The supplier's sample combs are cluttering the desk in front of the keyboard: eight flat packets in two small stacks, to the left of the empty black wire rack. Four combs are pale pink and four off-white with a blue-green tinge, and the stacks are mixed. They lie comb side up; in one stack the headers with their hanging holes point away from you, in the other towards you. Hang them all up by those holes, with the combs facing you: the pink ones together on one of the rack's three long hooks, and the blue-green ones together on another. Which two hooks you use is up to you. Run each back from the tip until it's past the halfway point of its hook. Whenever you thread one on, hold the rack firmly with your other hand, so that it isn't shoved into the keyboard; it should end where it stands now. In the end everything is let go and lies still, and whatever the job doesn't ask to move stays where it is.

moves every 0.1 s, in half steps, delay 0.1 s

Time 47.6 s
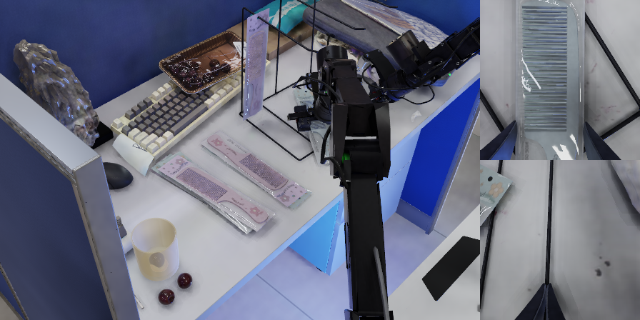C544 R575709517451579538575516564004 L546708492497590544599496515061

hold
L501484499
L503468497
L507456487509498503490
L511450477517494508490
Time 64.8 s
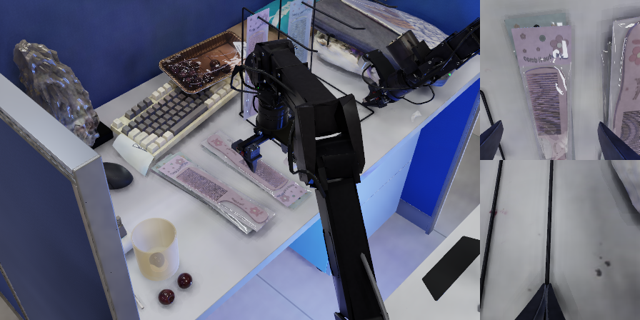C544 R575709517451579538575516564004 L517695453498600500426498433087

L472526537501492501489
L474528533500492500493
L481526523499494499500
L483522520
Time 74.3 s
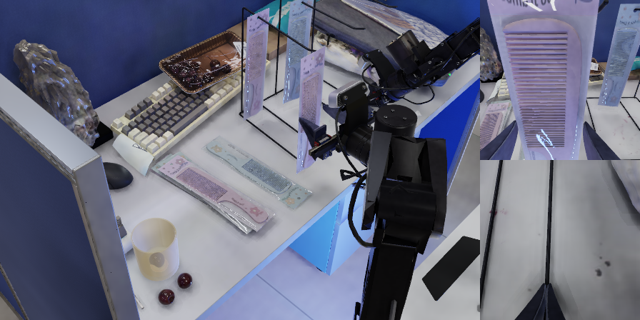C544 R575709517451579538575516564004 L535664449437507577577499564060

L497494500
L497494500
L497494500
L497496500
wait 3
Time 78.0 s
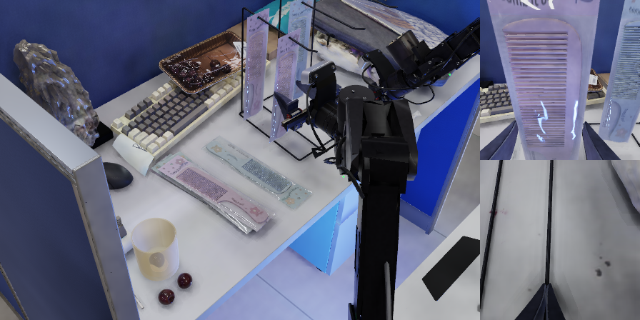C544 R575709517451579538575516564004 L524670479436499577577500564060

L464496552
L467498546
L474498536
L488498521
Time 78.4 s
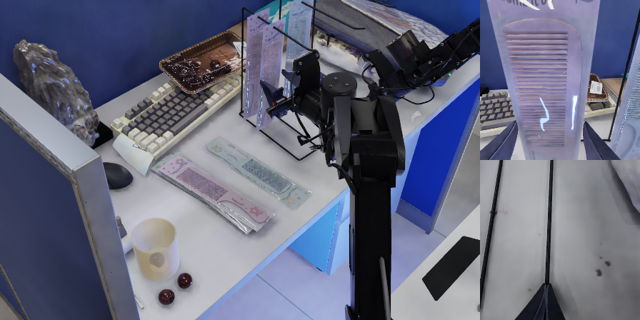C544 R575709517451579538575516564004 L516670488435499576576501565060

L490498519
L492498520
L490498519
L490498516
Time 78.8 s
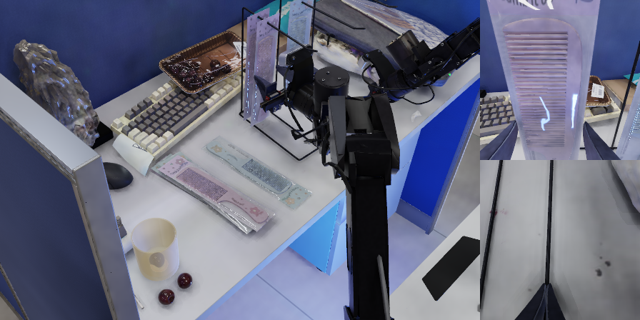C544 R575709517451579538575516564004 L514669491435499576576501565060

L492498514
L493498516
L495498514
L496498513
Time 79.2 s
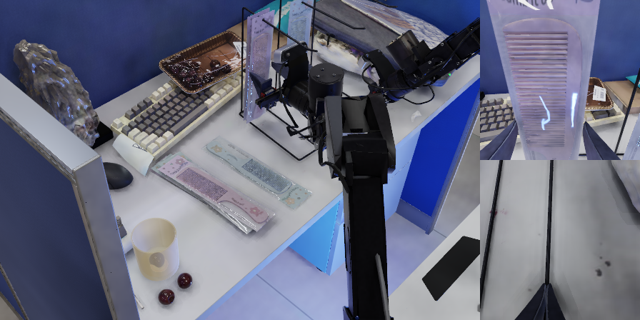C544 R575709517451579538575516564004 L512669493435499576576501565060

L497498509
L501498504
L503498503
L503498503
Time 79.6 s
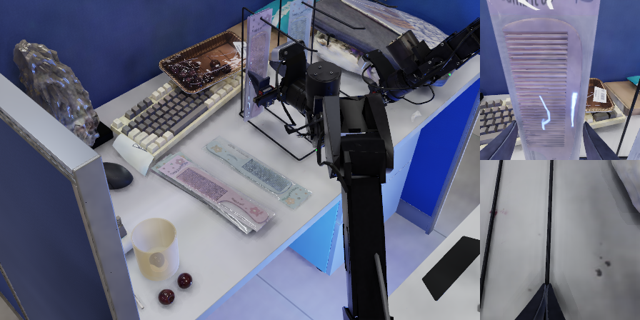C544 R575709517451579538575516564004 L511669494436500576576502564060

L503498503
L503500503
hold
hold
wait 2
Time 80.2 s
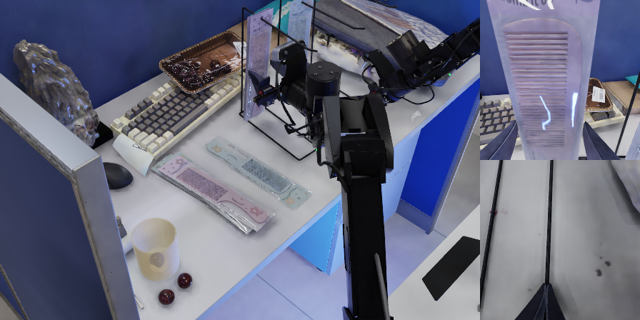C544 R575709517451579538575516564004 L512669494436500577577501564060

L501500499500500500528
L501500499500500500528
L511500488500500500521
L518502478
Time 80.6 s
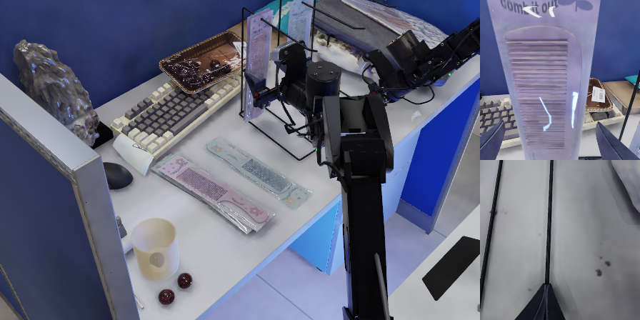C544 R575709517451579538575516564004 L512670494436500577577502564086

L522502471497506506500
L518496470495512511500
L514500471488520519500
L511502474482528522500
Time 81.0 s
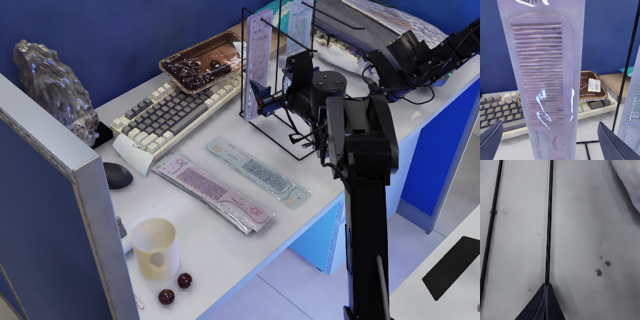C544 R575709517451579538575516564004 L516672489442501582581508558087

L509504476479530524500
L509506476479532527500
L509512476476532527500
L508512477476532527500
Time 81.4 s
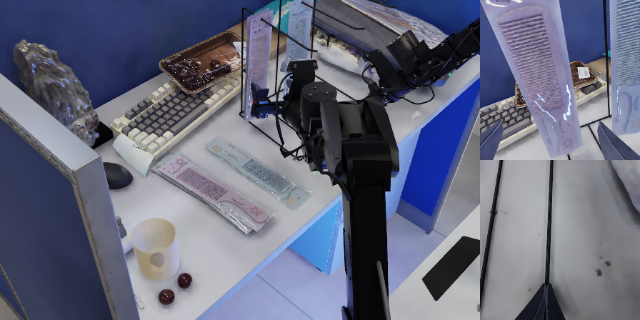C544 R575709517451579538575516564004 L516673484459505591588527538087

L507510479476532527500
L507514479476532527500
L508516477476532527500
L507516476476532527500
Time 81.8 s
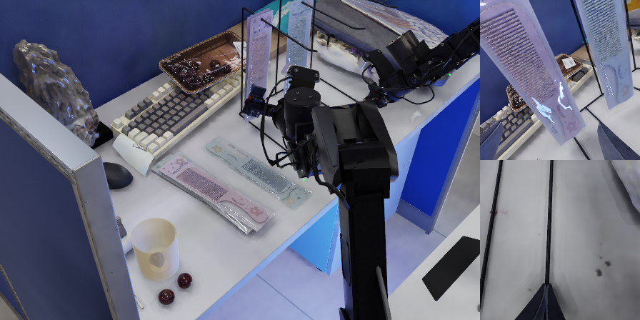C544 R575709517451579538575516564004 L517675481477513596588544516087

L505516477475534526500
L505518477475534526500
L507520479475534526500
L507516479476532527500
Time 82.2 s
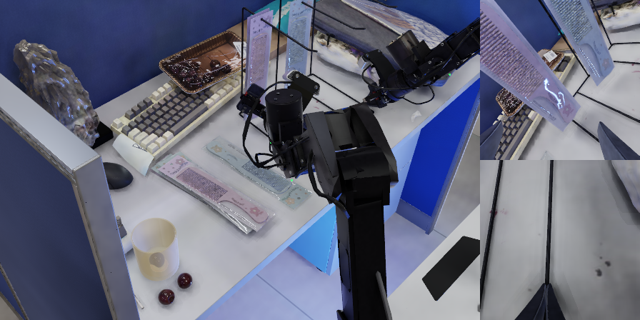C544 R575709517451579538575516564004 L517677477494525597582557490087

L505514477476532527500
L505514477476534527500
L505516477476534527500
L507518476475534526500
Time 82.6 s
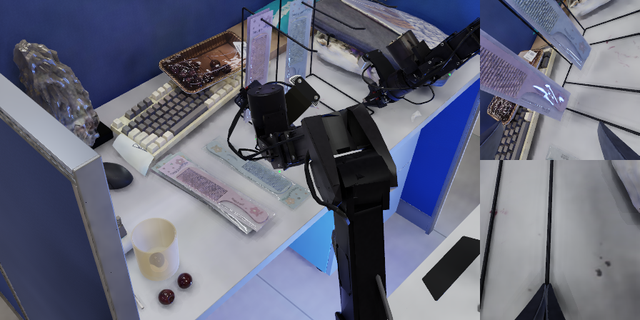C544 R575709517451579538575516564004 L517679474508538592567566467087

L507518473475534526500
L507520473476534524500
L507520473476534524500
L507520473476536524500
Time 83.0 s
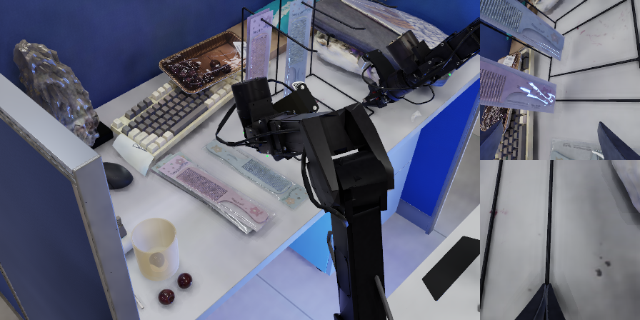C544 R575709517451579538575516564004 L517680471518552583548569446087

L508526472474536525500
L508530469474534525500
L509530470474534525500
L508528469474534525500
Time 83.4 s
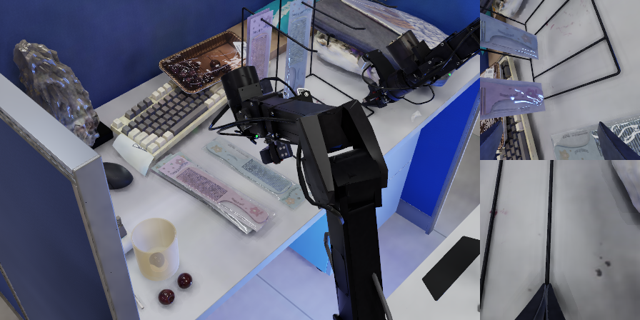C544 R575709517451579538575516564004 L518683468525566571525566429087

L505528469472534526500
L506528467471534525500
L506528467471534525500
L508528466472534523500
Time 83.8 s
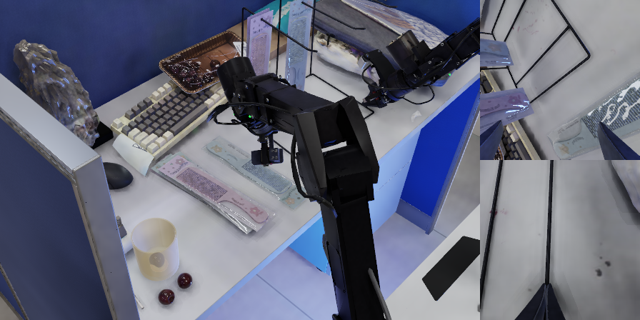C544 R575709517451579538575516564004 L518686465526580555499557418087

L508528466472534523500
L508528466472534523500
L508526466471536525500
L506524467471536525500
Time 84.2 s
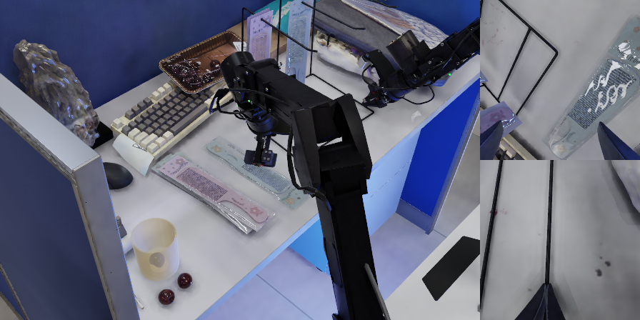C544 R575709517451579538575516564004 L519689461522590538474543413087

L505524466471534525500
L505524466472534523500
L505522466472534523500
L504520467472532523500
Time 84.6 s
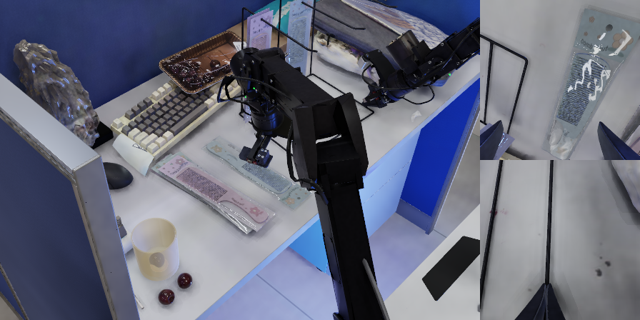C544 R575709517451579538575516564004 L519692458513597521452525416087

L504516473479522516500
L502514474480522515500
L502514474479524516500
L504512476479522516500
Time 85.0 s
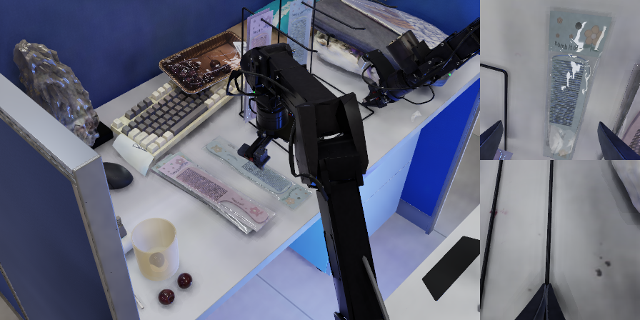C544 R575709517451579538575516564004 L519694456504599511438511422087

L505514474480518512500
L501514473482518510500
L500512477485512507500
L503508483490508504500
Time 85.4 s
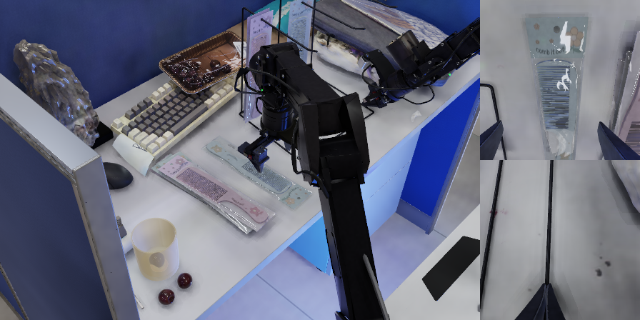C544 R575709517451579538575516564004 L520696454498600503431501428087

L503504486493504502500
L503502486493502502500
L504500487494502500500
L504502487494502500500
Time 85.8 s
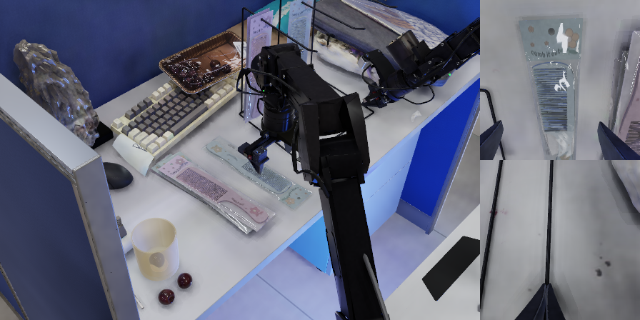C544 R575709517451579538575516564004 L520696453497600502430499428087

L504502490
L501500493
L501498496
hold
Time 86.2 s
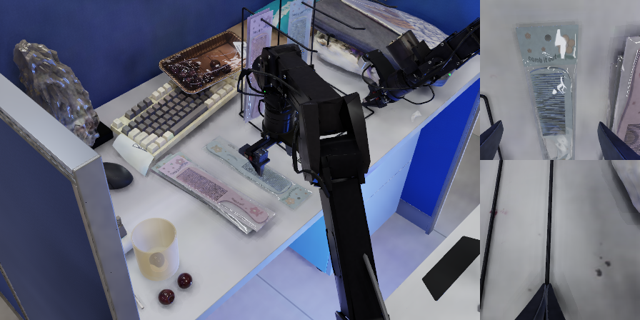C544 R575709517451579538575516564004 L520697452498600500430498429087

hold
hold
L479512519500496500489
L462524533499494501489
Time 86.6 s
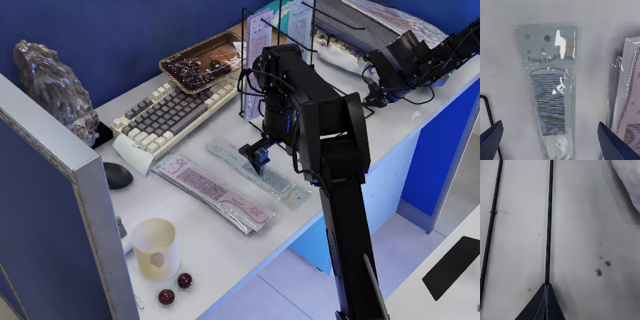C544 R575709517451579538575516564004 L520696453497600500430499429083

L467528529499494501493
L472532515496494501500
L475528517
L479530519
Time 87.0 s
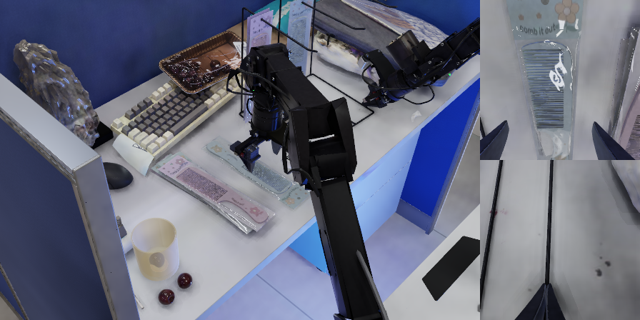C544 R575709517451579538575516564004 L513701458496600500432497426077

L489522509
L490520504
L493520504
L492524506
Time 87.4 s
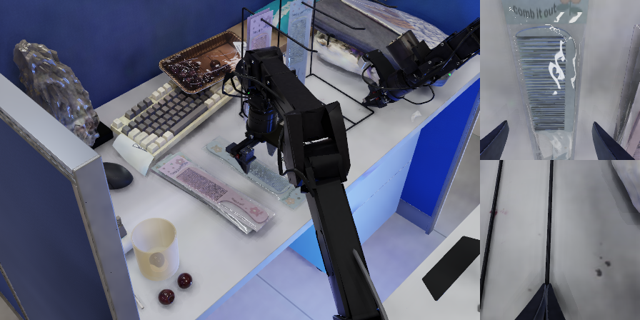C544 R575709517451579538575516564004 L512704459496600499433497426077

L493522507
L493518507
L494518506
L494520503
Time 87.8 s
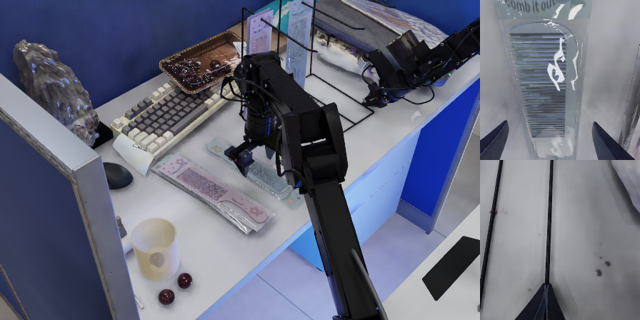C544 R575709517451579538575516564004 L511706460496600499433497426077

L496520501
L499514501
L497508503
L499508501
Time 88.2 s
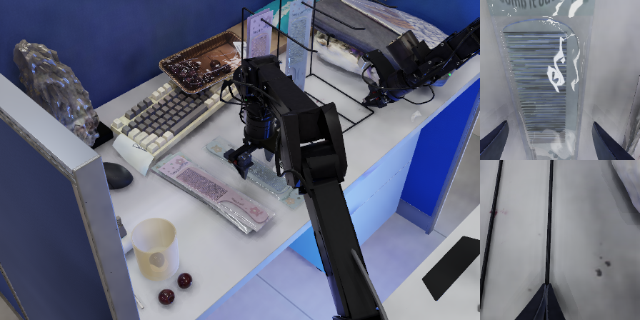C544 R575709517451579538575516564004 L511708460496600499433497426077

L499508501
L499508501
L499506501
L497504500
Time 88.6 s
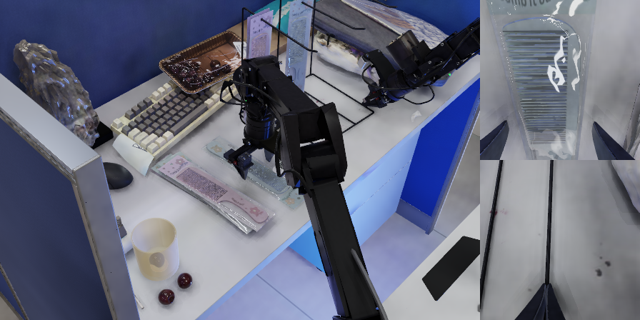C544 R575709517451579538575516564004 L511709460496600499433497426077

hold
hold
hold
hold
L501500501500498500470
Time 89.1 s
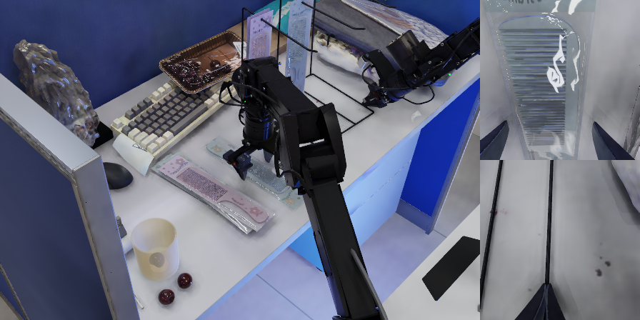C544 R575709517451579538575516564004 L511709460496600499433497426077

L503500500500498500470
L501500499500498500481
L501500499500500500487
L501500499500500500487
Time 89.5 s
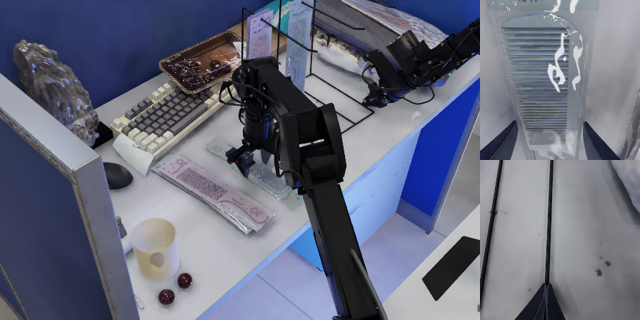C544 R575709517451579538575516564004 L511709461496600499433497426060

L501500499500500500487
hold
hold
hold
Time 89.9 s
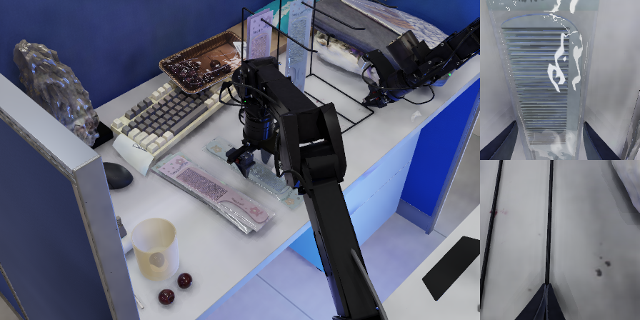C544 R575709517451579538575516564004 L511709460496600500433497426060

hold
L503484497
L504468496
L507456496504494496490
L507450501511486491490
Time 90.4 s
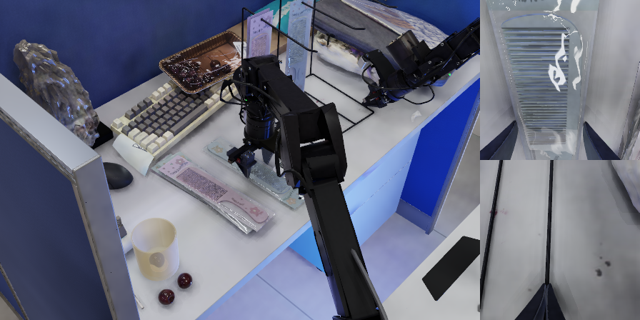C544 R575709517451579538575516564004 L512706459497600498433497425060

L510450504518476484490
L510456501519470480490
L511458505524466478490
L513458510526466478490
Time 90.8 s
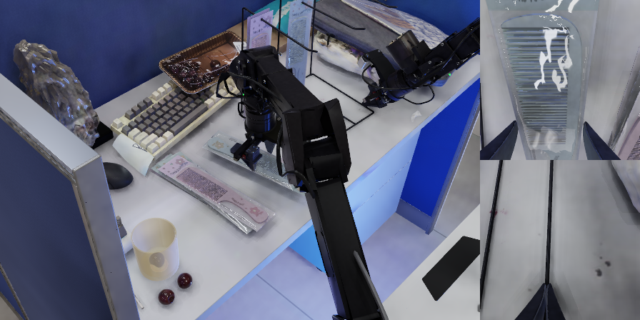C544 R575709517451579538575516564004 L514699458508599508447511416060

L516458512526466478490
L516458512526466478490
L519460512526466478490
L519460512528466477490
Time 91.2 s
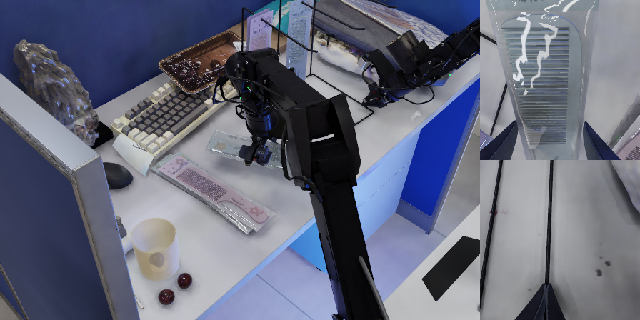C544 R575709517451579538575516564004 L517693458517596523468528409060

L519460515528466477490
L520460517528464477490
L522460518529464478490
L522460518529466478490
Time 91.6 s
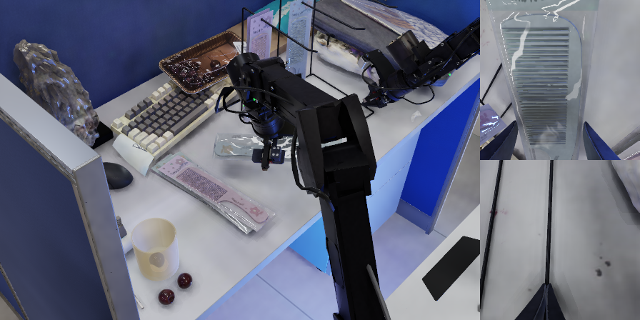C544 R575709517451579538575516564004 L521688457523589540493542410060

L523460519529466478490
L523460519528466477490
L524458521528466477490
L524458521531466477490
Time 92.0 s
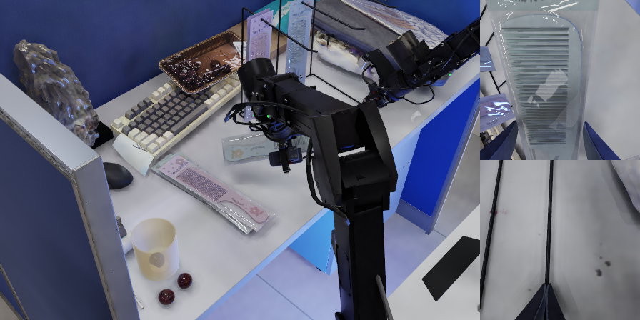C544 R575709517451579538575516564004 L526683458523580556518553417060

L524458521531466477490
L523458519531466477490
L522456521529466478490
L522458521529466478490
